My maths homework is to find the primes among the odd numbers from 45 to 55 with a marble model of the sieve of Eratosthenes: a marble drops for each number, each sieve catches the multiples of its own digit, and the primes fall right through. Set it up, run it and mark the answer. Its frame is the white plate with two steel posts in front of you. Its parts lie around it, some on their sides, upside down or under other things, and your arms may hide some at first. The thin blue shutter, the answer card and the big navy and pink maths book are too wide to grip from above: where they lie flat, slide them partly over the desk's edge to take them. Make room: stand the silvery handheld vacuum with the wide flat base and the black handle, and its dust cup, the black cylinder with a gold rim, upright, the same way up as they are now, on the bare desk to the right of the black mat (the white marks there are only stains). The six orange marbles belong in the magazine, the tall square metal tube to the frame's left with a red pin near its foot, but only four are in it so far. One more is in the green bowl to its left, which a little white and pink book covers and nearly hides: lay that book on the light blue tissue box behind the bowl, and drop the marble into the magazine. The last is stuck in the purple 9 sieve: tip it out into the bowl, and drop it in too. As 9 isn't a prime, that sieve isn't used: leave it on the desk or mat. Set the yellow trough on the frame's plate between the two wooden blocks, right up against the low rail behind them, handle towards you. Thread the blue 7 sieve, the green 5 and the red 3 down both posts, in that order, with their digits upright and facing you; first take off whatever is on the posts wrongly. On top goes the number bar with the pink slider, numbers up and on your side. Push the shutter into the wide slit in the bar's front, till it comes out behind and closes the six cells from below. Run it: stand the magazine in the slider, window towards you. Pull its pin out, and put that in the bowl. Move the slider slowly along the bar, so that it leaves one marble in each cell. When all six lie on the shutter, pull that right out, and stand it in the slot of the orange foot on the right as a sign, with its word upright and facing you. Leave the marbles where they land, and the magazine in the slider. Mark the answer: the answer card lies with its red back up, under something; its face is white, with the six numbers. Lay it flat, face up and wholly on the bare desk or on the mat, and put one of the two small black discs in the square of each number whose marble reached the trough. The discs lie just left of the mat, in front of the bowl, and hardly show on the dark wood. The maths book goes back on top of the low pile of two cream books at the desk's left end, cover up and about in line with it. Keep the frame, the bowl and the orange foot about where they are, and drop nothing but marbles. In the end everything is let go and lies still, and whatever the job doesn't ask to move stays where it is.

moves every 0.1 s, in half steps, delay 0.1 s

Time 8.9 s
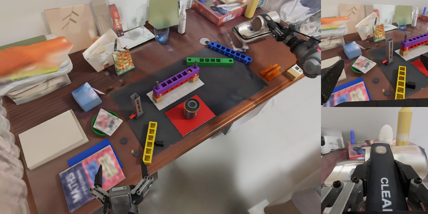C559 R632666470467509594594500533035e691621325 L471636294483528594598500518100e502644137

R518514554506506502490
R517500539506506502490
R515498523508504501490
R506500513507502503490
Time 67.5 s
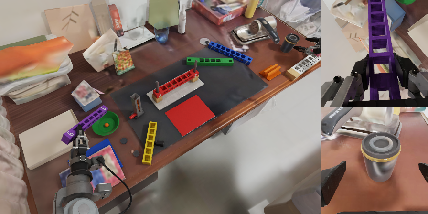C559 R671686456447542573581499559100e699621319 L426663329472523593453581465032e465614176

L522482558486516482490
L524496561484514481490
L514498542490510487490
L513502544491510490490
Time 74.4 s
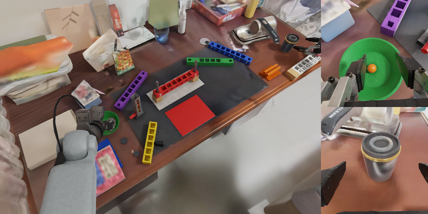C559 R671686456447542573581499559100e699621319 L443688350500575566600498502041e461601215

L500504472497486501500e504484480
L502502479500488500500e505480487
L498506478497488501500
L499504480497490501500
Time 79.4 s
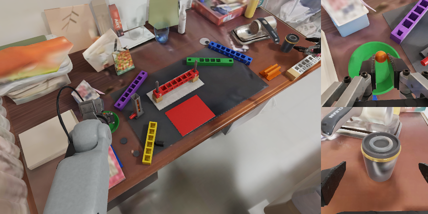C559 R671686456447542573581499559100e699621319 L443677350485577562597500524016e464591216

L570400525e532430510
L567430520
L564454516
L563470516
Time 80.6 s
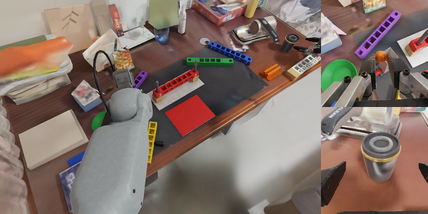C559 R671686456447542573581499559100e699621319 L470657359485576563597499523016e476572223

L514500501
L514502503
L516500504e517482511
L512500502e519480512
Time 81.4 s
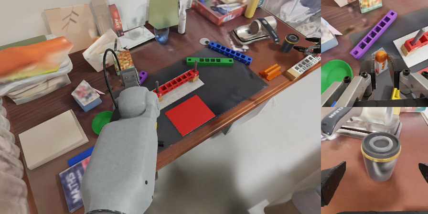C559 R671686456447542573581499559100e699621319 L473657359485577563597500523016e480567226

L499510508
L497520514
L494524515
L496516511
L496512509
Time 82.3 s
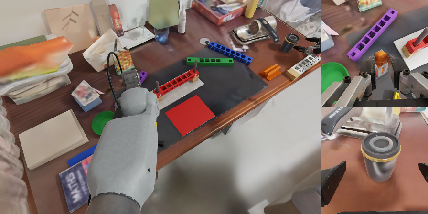C559 R671686456447542573581499559100e699621319 L473663363485577563597500523016e481568231

L497510503
L497506501500500500518
L497500501500500500518
L498500499500500500514
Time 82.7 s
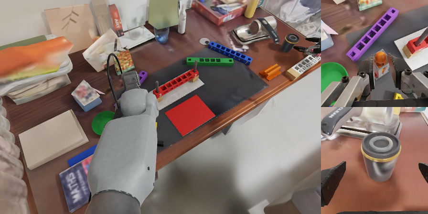C559 R671686456447542573581499559100e699621319 L473664363486577563597500523024e481568232

L498500499500500500505
hold
hold
hold
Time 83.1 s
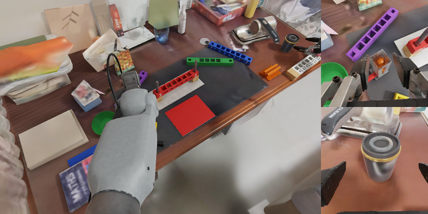C559 R671686456447542573581499559100e699621319 L473664363486577563597499523034e481568231

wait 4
L502468484
L504438467
L482456459498494499522
L460502454494492498522
L453528454493492497515
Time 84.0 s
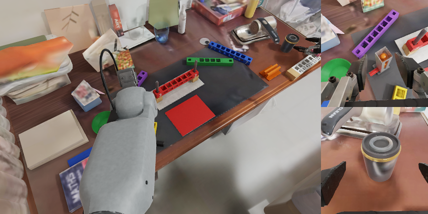C559 R671686456447542573581499559100e699621319 L471657357485577561597499525045e481566225

L456528459493492497500
L455530461493492497500e498500489
L449534461493492495500e499500491
L442532460493490497500
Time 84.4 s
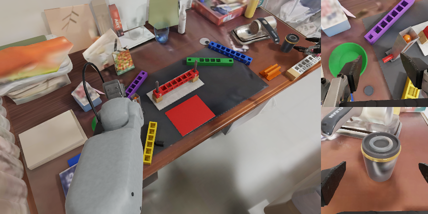C559 R671686456447542573581499559100e699621319 L462664349484581556595498530054e479567221

L443532459493490497500
L447532460494490498500
L445536459493490497500
L447536460493492497500e501498503
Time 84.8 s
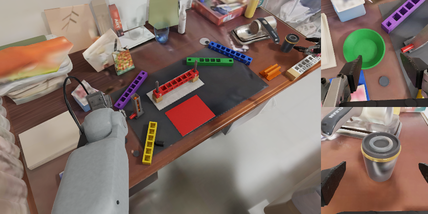C559 R671686456447542573581499559100e699621319 L451670340482584551593498536054e477568219

L446534462493492497500e504496506
L443534459492490499500
L445532459494490498500
L446536457493490497500
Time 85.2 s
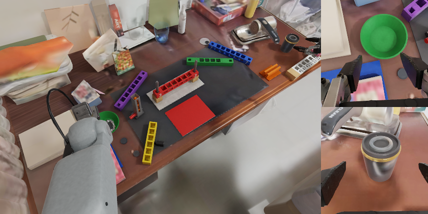C559 R671686456447542573581499559100e699621319 L441677333481587546591498541054e477569219

L446536457493490497500e501500513
L446534462494490500500e505496519
L447532460494490500500
L467520474494494498500
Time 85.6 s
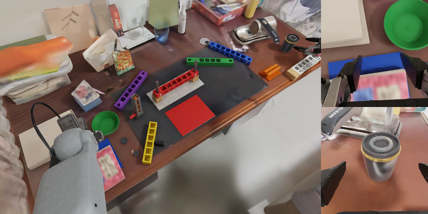C559 R671686456447542573581499559100e699621319 L431684325480589541588498547054e476570220

L473516481496494499500
L474514484497496501500e509492521
L473518481496496500500e512490524
L477514482496496500500
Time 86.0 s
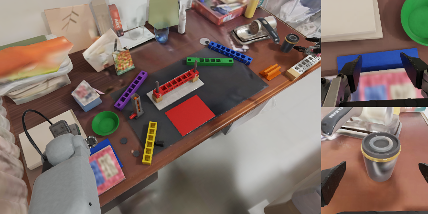C559 R671686456447542573581499559100e699621319 L425687320479590538586499550054e476571222

L482510486
L487508490498496499500
L487508490e511492521
L488506493e514490525
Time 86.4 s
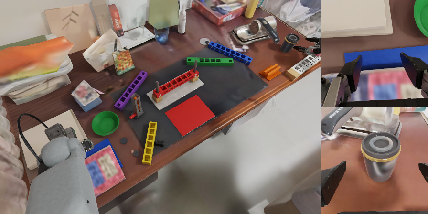C559 R671686456447542573581499559100e699621319 L422690318479591536585499552054e477571224

L487506490
L487508490498498499500
L493504495
L496502499
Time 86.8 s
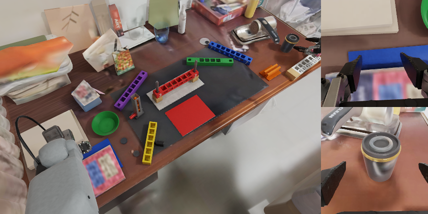C559 R671686456447542573581499559100e699621319 L420691316479591535585500553054e478570226

hold
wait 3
L500524500
L500548500
L501556496
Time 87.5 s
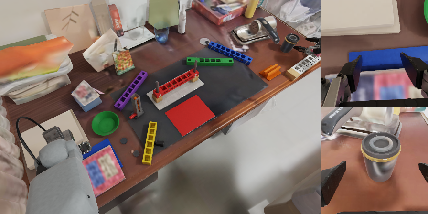C559 R671686456447542573581499559100e699621319 L420693317479591535585500553054e477571227

L501546498
L507522488
L517508472
L525502463
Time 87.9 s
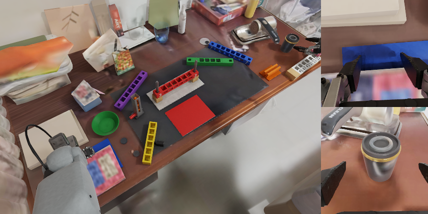C559 R671686456447542573581499559100e699621319 L421701315479591535585500553054e475574228

L526502461
L527504457
L528506455
L520508469
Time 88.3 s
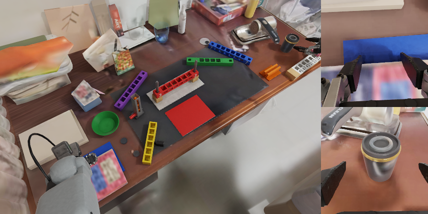C559 R671686456447542573581499559100e699621319 L425700309478591536585500553054e476571222

L519510473
L518508470
L519508467
L516508476
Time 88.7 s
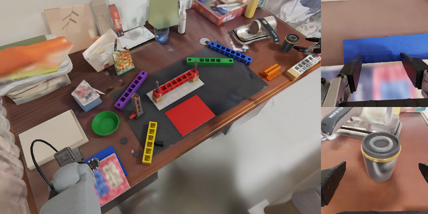C559 R671686456447542573581499559100e699621319 L427700304478591536585500553054e477569218

L512508479
L512508479
L513510477
L513510477
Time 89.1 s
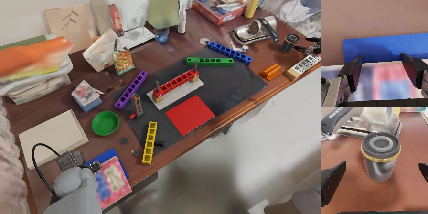C559 R671686456447542573581499559100e699621319 L429700302478591536585499553054e477568216

L515510478
L512510479
L511510483
L507508488
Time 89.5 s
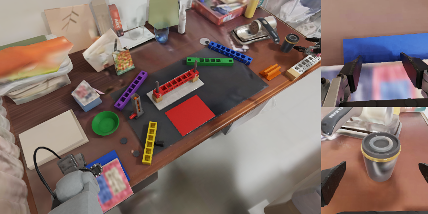C559 R671686456447542573581499559100e699621319 L430700300478591536585500553054e478568214

L506508490
L506508490
L506508490
L506508490
L504508491
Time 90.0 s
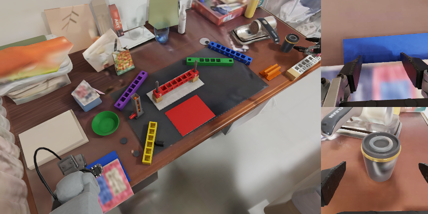C559 R671686456447542573581499559100e699621319 L431700299478591536585500553054e478567214

L502506494
L501504496
L501504496
L501504496
L501504496
L501504496
L501504496
L501504496
hold
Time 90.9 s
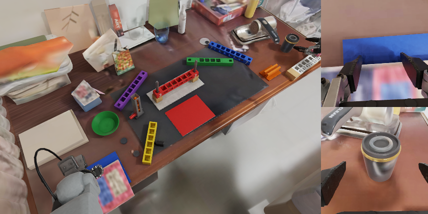C559 R671686456447542573581499559100e699621319 L431700299479591535585500553054e478567214

hold
hold
hold
hold
L499468502
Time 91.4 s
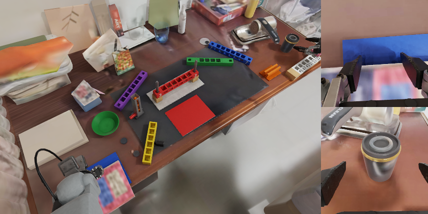C559 R671686456447542573581499559100e699621319 L431701298479591535585500553054e478567213

L499438502
L502422501513504511494
L506426496524508520494
L524450471526510521488
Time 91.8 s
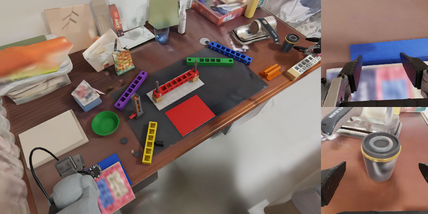C559 R671686456447542573581499559100e699621319 L431691296475589538586502551052e481563207

L530458460528510522488
L539468451528508522491e530496400
L541474443526508521500e531496414
L532484463516504513500
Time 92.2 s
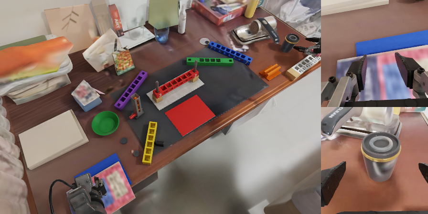C559 R671686456447542573581499559100e699621319 L437685288465575556589508546040e486561189

L526490461515502512500
L527484457520506521500
L526494454516504515500
L511498476491522529500
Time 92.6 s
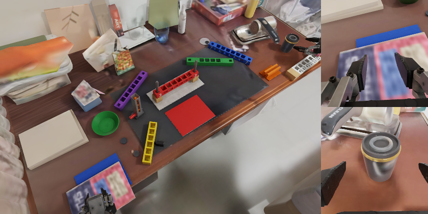C559 R671686456447542573581499559100e699621319 L444684279460564566589512543039e490560183

L494492498474544550500
L493490506468552556500
L490492503467550558500
L489490506467550558500
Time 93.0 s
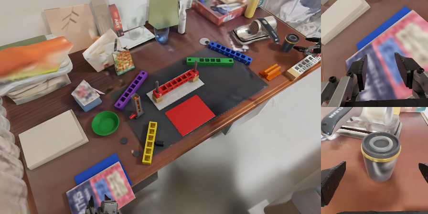C559 R671686456447542573581499559100e699621319 L445684277459562567588547510039e493555193

L493494506466552555500
L493492508467552558500
L492492505467552558500
L511496483490532541500e489508513
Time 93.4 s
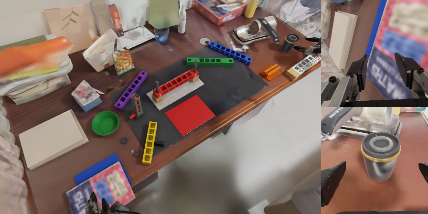C559 R671686456447542573581499559100e699621319 L445684276459562566557575465039e495551206

L523500457513512528500e456534470
L526510454515500512500
L527514457516502513500
L527514453520504521500
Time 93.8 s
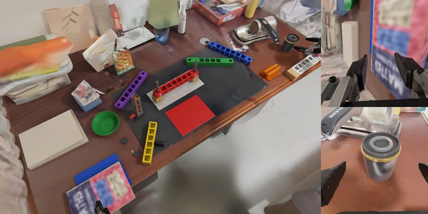C559 R671686456447542573581499559100e699621319 L449684270455550574536586464039e488557204

L521524457513500511500
L516526465513500511500
L513520473514504518500
L510530468511502515500
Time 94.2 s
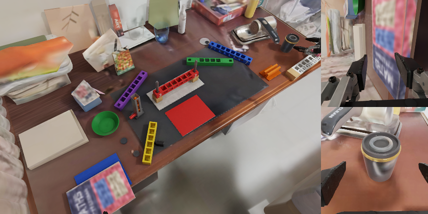C559 R671686456447542573581499559100e699621319 L454688262451536580525593473039e476571197

L502516484507500509500e482552441
L498514489508500507500e490548436
L495508496511500511500
L492514493509500510500
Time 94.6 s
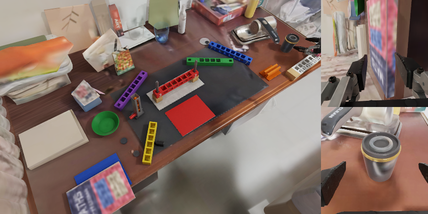C559 R671686456447542573581499559100e699621319 L457693258450528582518596478039e471584187

L495510496507500509500
L493510495505500508500e497536464
L495510496506500507500e502534462
L491508496506500507500
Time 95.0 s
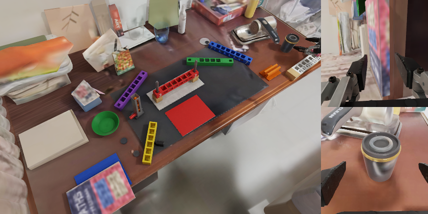C559 R671686456447542573581499559100e699621319 L458696257449522583513598482039e468593181

L493506497506500507500
L492502499504500506500
L493498502
L492496503
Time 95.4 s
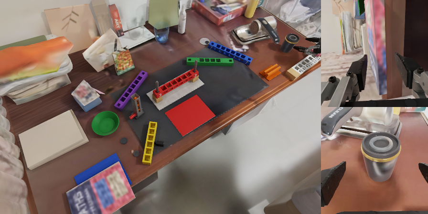C559 R671686456447542573581499559100e699621319 L458697256448518584510598485039e468598177

L492496503
L492496503
L492494503
L492494503
L494494504
L494494504
L494494504
L495498502
hold
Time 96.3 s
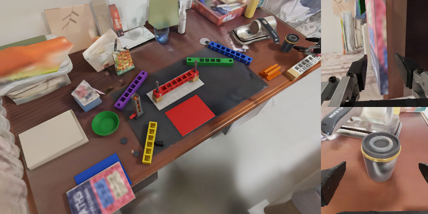C559 R671686456447542573581499559100e699621319 L457697256448518584510598485039e468598177

hold
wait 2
L485504522
L474508539
L471504542
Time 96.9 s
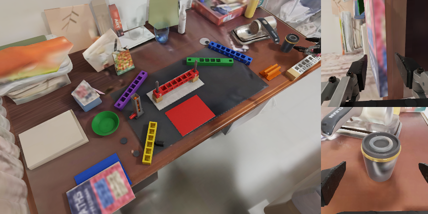C559 R671686456447542573581499559100e699621319 L455698258448518584510598485039e468598177

L476504534501500498500
L484502519
L487500516
L487504516
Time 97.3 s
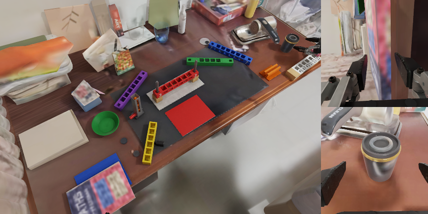C559 R671686456447542573581499559100e699621319 L452699264449518584511598485039e468600176

L489502517
L490502513
L491502512
L489502511
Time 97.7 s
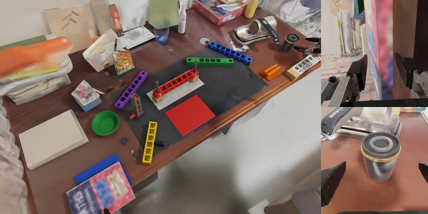C559 R671686456447542573581499559100e699621319 L450699267449518584511598485039e468601175

L489502511e502510488
L492502510e502510488
L496502505500500500461
L500502500500500500461
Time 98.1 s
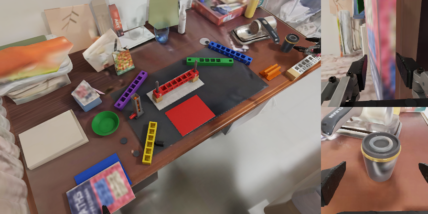C559 R671686456447542573581499559100e699621319 L448699270449518584511598485033e468602173

L501502498500500500473
L501502498500500500479
L501502498500500500479
L501502498500500500479
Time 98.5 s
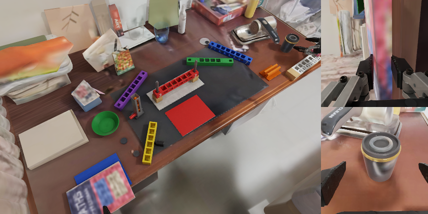C559 R671686456447542573581499559100e699621319 L448700270449518584510598485022e469601173

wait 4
L500472500
L500444500
L494426510
L488424521502500501481
L470438540503500503482
